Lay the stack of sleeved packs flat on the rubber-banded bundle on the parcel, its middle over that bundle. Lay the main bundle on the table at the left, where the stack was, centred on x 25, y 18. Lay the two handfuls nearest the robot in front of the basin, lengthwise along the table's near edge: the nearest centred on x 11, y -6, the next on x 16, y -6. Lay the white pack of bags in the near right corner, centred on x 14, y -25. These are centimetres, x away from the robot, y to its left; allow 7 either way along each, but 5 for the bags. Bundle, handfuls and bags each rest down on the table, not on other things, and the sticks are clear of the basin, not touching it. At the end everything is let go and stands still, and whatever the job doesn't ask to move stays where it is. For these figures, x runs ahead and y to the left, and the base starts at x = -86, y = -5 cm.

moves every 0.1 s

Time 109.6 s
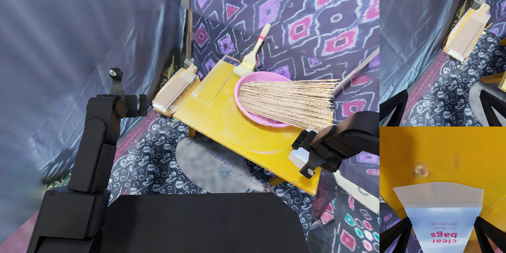C560 R602639301512598513426500567082e640544259 L451619341499575566600500501099e432605237

R500481499
R500476500
R503472505
R503477508
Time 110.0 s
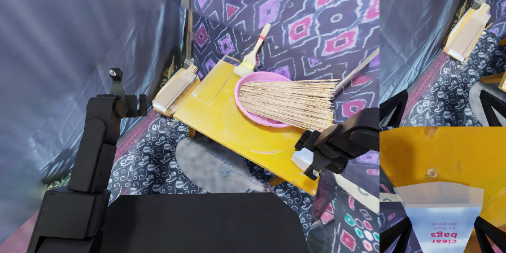C560 R602634299512599511426501567082e641542258 L451619341499575566600500501099e432605237

R501486507
R502491505
R502491504
R502491505
R502491505
R502491505
R502491505
R502491505
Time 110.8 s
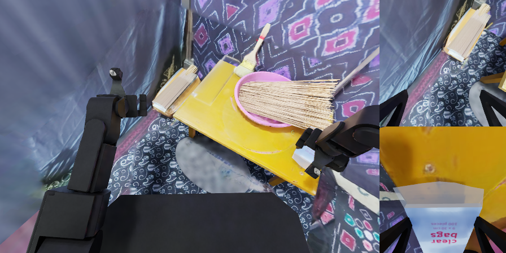C560 R602633300512599512426501567082e641541258 L451619341499575566600500501099e432605237

R502493503
R501496501
hold
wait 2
R496499493500498500500
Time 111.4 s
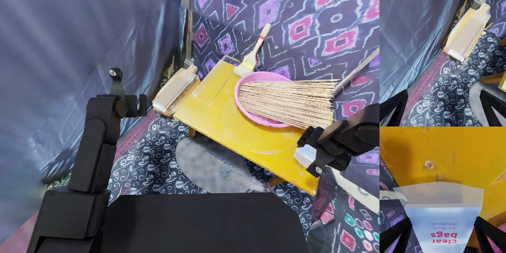C560 R602631300511598513426500567082e641541257 L451619341499575566600500501099e432605237

R492499484500497500500
R488501472499496500500
R486504463498495500500
R484505459497494500500
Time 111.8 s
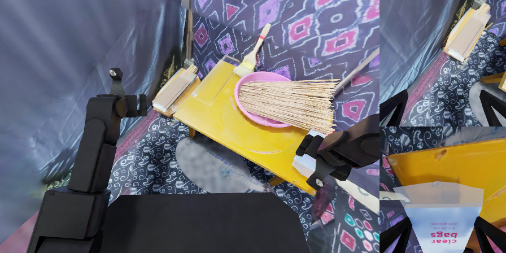C560 R598631292512598515422500563082e642541255 L451619341499575566600500501099e432605237

R483504461498494501500
R488503473498496501500
R491506475498498501500
R492507478500498500500
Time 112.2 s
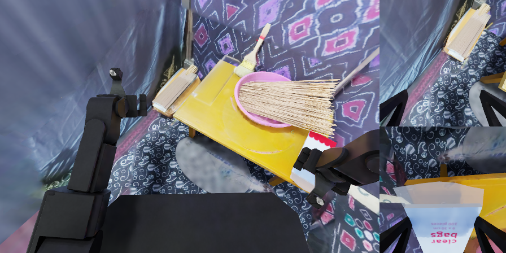C560 R594632283511598516419499559082e643542252 L451619341499575566600500501099e432605237

R492508475497498500500
R493509479497499501500
R494510484
R494512482
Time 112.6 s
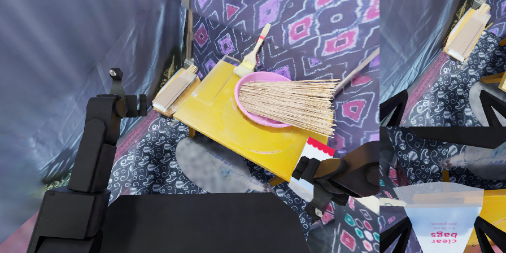C560 R592634278511598516419500559082e643544251 L451619341499575566600500501099e432605237

R494509487
R495509491
R495510494
R496513493
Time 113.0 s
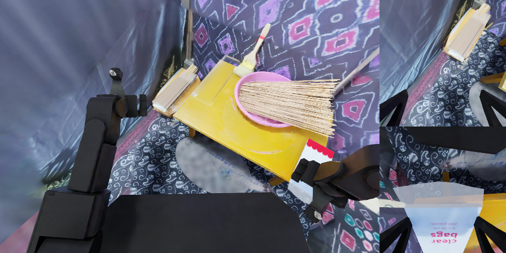C560 R592635277510598516419499559082e643545250 L451619341499575566600500501099e432605237

R495512493
R497513492
R498514494
R498513493
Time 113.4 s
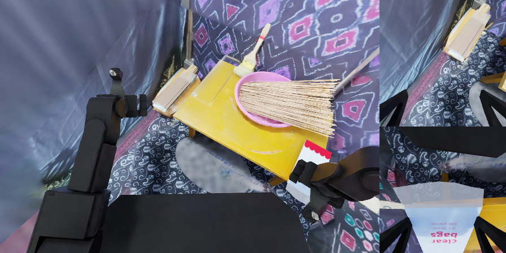C560 R591637277510598516419499559082e642546251 L451619341499575566600500501099e432605237

R498511493
R498509493498499500518
R498508494498499499518
R498508494498499499512
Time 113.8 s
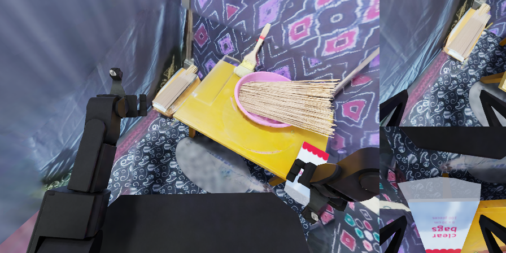C560 R591637277510598516419499558098e642546251 L451619341499575566600500501099e432605237

R497508494
R497507494
R498507494
R497507494
R497507494
R497507494
R497507494
R497507494
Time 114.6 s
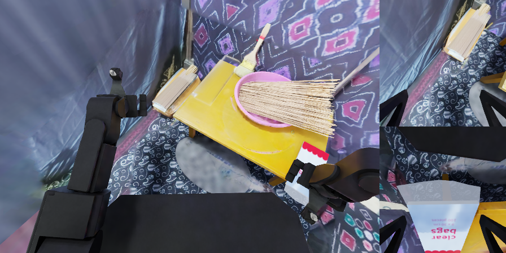C560 R591638276510598515418499558098e642547251 L451619341499575566600500501099e432605237

R498506495
R500504497
R501502499
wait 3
R502494501
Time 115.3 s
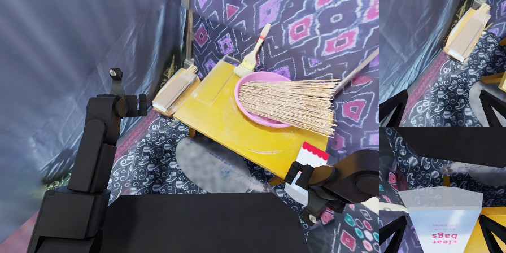C560 R591639275510598514418500558098e642547251 L451619341499575566600500501099e432605237

R502486502
R502476507501502501500
R501467511502504502500
R505464519504508501496
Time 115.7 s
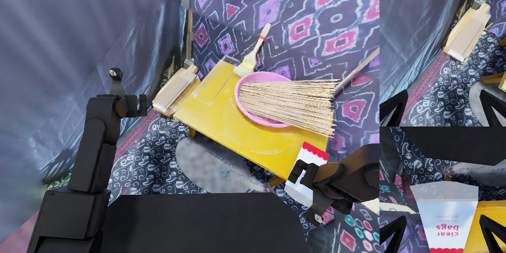C560 R591633274510599510421502561098e643545250 L451619341499575566600500501099e432605237

R503466519504511501500
R501472521503515501492
R502476522503517502494
R504480524503519501492
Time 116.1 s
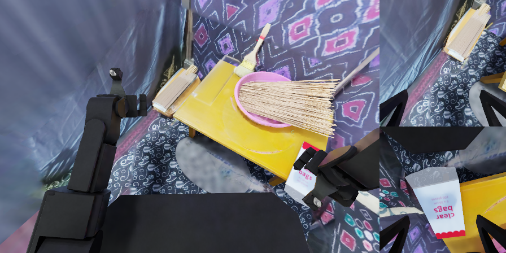C560 R589624278509599507436500577088e644543249 L451619341499575566600500501099e432605237

R506481524503520500494
R506481525503519501492
R505480523502519501494
R507480523503520500492
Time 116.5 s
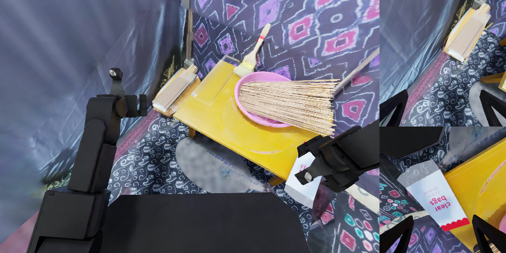C560 R588618285508600505459499591077e644541250 L451619341499575566600500501099e432605237

R507481522503519501494
R508482523501519501492
R508482528502519500494
R507485534503519500492
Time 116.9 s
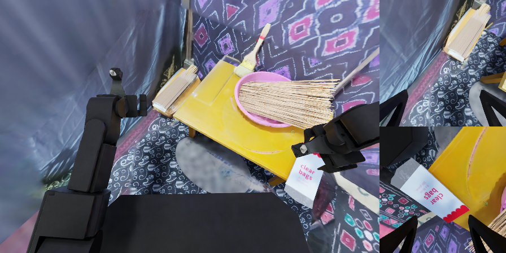C560 R589613292508600503485499599067e644539251 L451619341499575566600500501099e432605237

R503488535502519502494
R500490540502519503492
R498490542502519503494e493499521
R499490542502519502492e493496522
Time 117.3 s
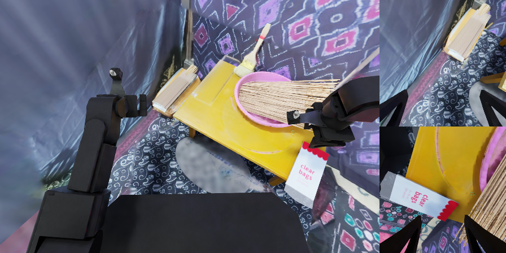C560 R589610306504600502514498599056e642540256 L451619341499575566600500501099e432605237

R502490540501518501494
R499493537500519502492
R498492539501519503494
R498491538502517504492e492494520
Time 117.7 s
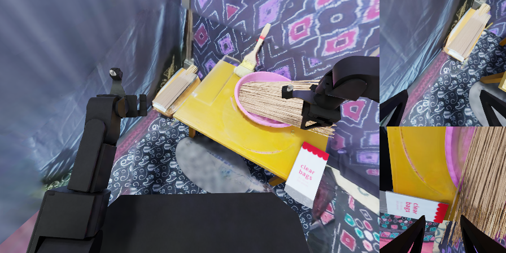C560 R588609318502600499539500592045e639541263 L451619341499575566600500501099e432605237

R500491537503517505495e494490518
R503494529504512506495
R500502520505509509500
R499508511506506510500
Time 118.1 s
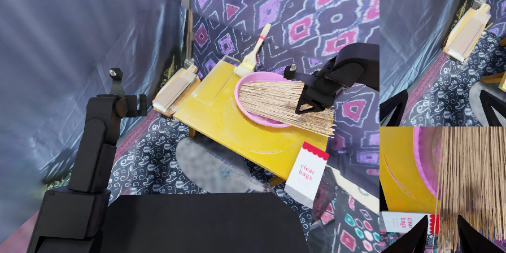C560 R587608329491599506553500585039e638539266 L451619341499575566600500501099e432605237

R500515504506503510500
R504518500504501507500
R508516500502502504500
R509512501502502502500
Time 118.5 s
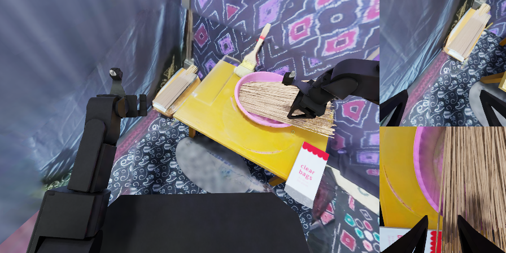C560 R586616329481598511554501584039e638542265 L451619341499575566600500501099e432605237

R507509501
R506506501
R504505502
R504506502
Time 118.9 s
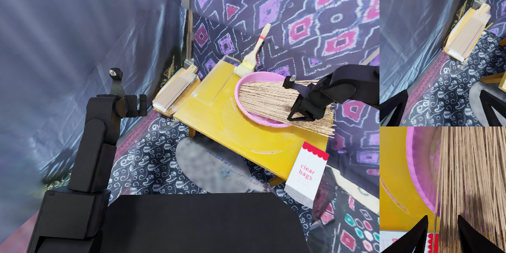C560 R588619329481597512554500584039e638543264 L451619341499575566600500501099e432605237

R502505501
R500506501
R498506501
R498504501
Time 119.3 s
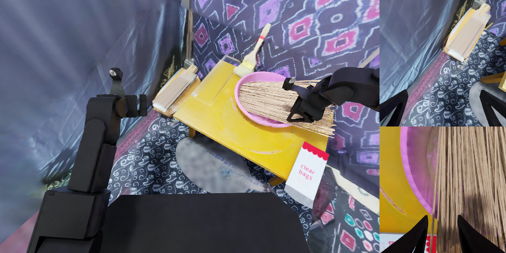C560 R588621329481597512555500584039e637544264 L451619341499575566600500501099e432605237

hold
hold
R499499501
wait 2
R499501500500500500495
R499503500500500500495
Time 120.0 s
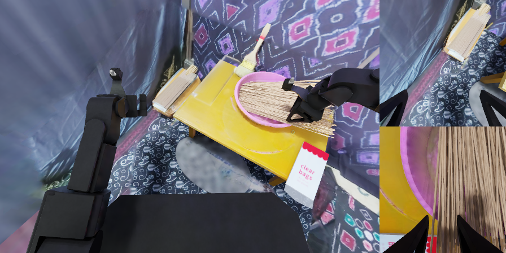C560 R588621329481597512555500584036e637544264 L451619341499575566600500501099e432605237

R499505500500500500492
R500506500500500500494
R500506500
R501506500
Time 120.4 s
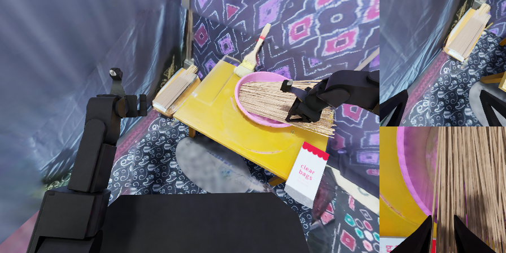C560 R588623330481597513555500584029e637545265 L451619341499575566600500501099e432605237

R500505500
R500505500
R500504499
R500503499
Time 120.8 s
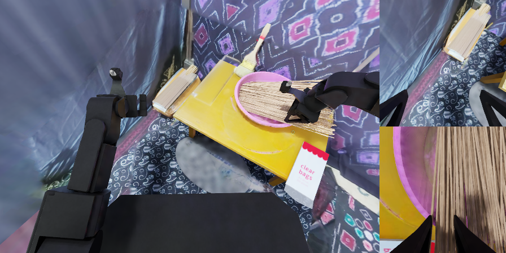C560 R588624330481597513555500583029e636546265 L451619341499575566600500501099e432605237

R500502499
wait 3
R500501499500500500495
R500500499500500500495
R500500499500500500492
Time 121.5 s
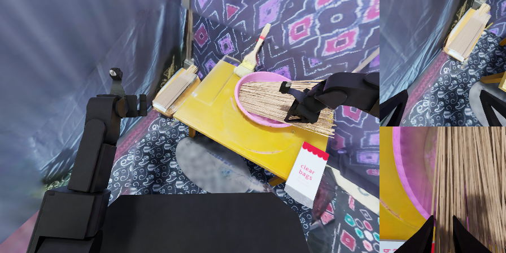C560 R588625330481597513555500583023e636546265 L451619341499575566600500501099e432605237

R500500499500500500492
R500500499499500500492
R500500499499500500492
R500499500500500500493
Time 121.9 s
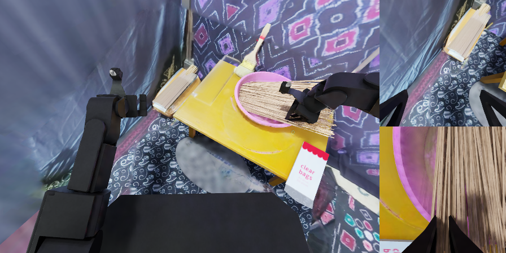C560 R588625330481597513555500584014e636546265 L451619341499575566600500501099e432605237

R500499500500500500494
R499499500500500500494
R500499500500500500495
R499499500500500500506
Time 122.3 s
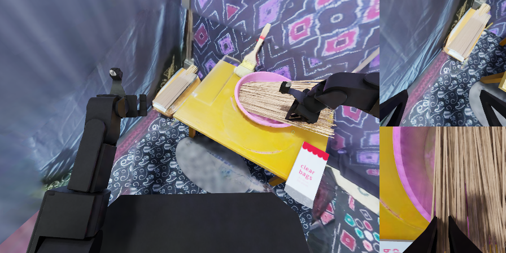C560 R588625330481597513555500584013e636546265 L451619341499575566600500501099e432605237

R500494500
R499489500
R500477500502500503500
R500466502505500506500
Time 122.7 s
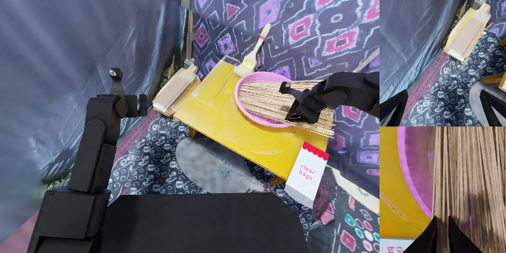C560 R587623328479597512555502584013e637545264 L451619341499575566600500501099e432605237

R503460502507500507500
R503457505508500507500
R503469505505500504500
R502481505504500501500
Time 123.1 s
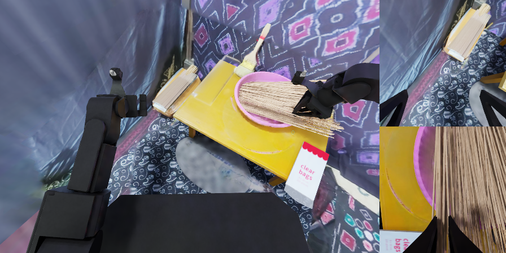C560 R587614328472595517555501584013e640541260 L451619341499575566600500501099e432605237

R500488504
R500489503
R502490503
R502490503
R502490503
R502490503
R502490503
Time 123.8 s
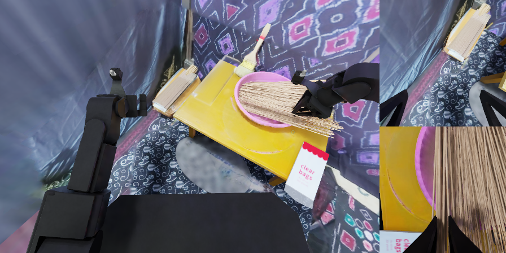C560 R587614328472594517555501584013e640541260 L451619341499575566600500501099e432605237

R502490503
R503491503
R503493503
R501496502
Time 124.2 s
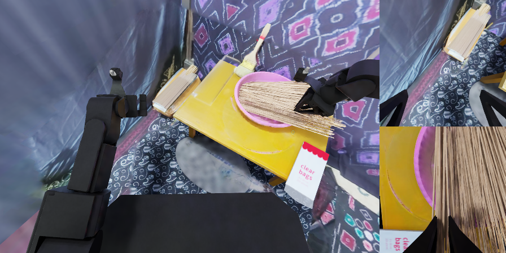C560 R588611329472594519555500584013e641540260 L451619341499575566600500501099e432605237

hold
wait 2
R489501497501500502500
R477503493502500504500
R466508485502499505500
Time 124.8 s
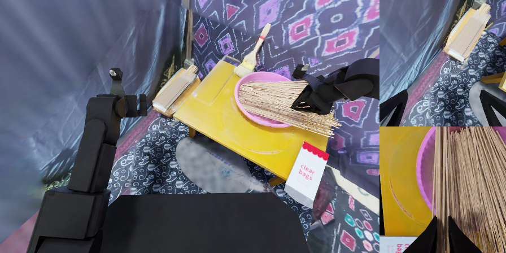C560 R583610330470592523557498582013e641540259 L451619341499575566600500501099e432605237

R461515478501498506500
R468514480500497504500
R466514480499497503500
R462515480500498504500
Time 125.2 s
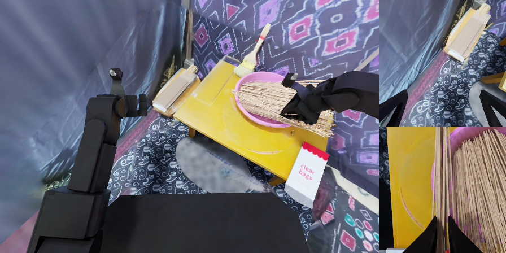C560 R574613325467590526558497582013e640544258 L451619341499575566600500501099e432605237

R460518474499497504500
R462519471498496503500
R464520471498497502500
R466521471497497502500
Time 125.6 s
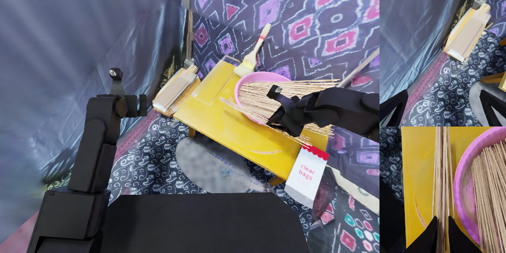C560 R564617318465589528557497582013e638549258 L451619341499575566600500501099e432605237

R466526469497497502500
R470528473498498502500e488530497
R475524475496497502500e490525497
R480525481496498502500
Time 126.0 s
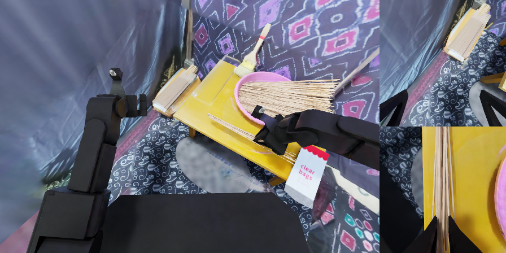C560 R556626310464590525555499583013e635557257 L451619341499575566600500501099e432605237

R487521492
R489522490
R493525489497500500500
R496525491
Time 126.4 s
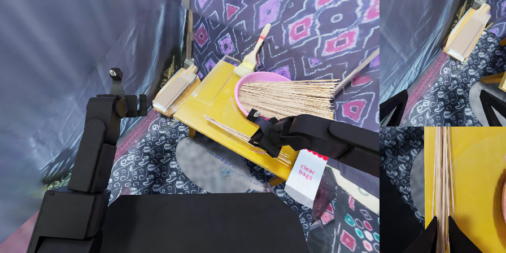C560 R553629310463589527555498584013e634560258 L451619341499575566600500501099e432605237

R496524492
R496519492497500500500
R496517492
R496518492
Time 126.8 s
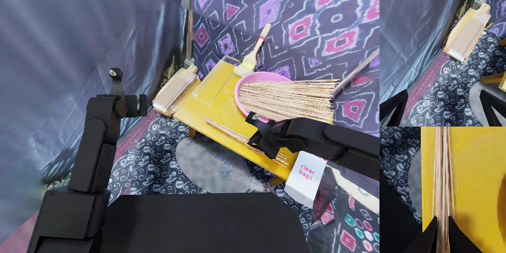C560 R554632310463589527556498583013e633561258 L451619341499575566600500501099e432605237

R496520492
R495518491497499500500
R496516492
R496517491
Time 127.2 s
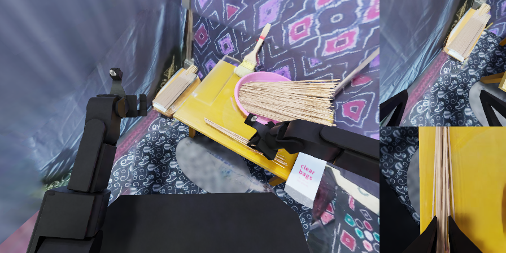C560 R554635310463589527555498583013e632562258 L451619341499575566600500501099e432605237

R495516491
R495514490497500501500
R495512491497500501536
R496511492497500500536
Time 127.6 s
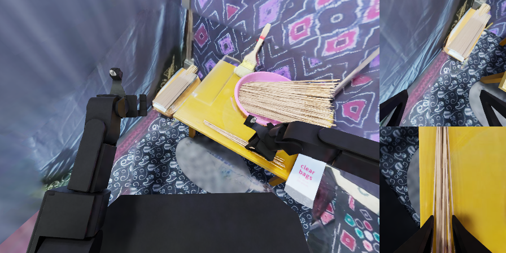C560 R553636310463589527555498583034e632563258 L451619341499575566600500501099e432605237

R496511492497500500525
R496510492497500500506
R496510492
R495510492
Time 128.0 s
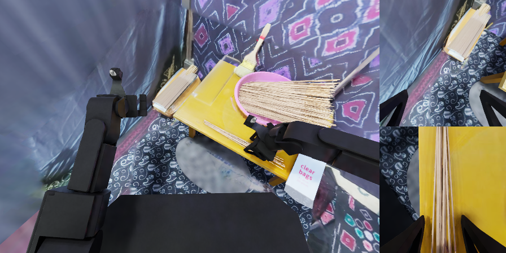C560 R553636310463589527555498583048e632563258 L451619341499575566600500501099e432605237

R495510493
R495510492
R495510492
R496510492
R496510492
R496510492
R496510493
R496510493
R496508493
R497508493
R497508493
R497507493
R497507494
R497507494
R497507494
R497507494
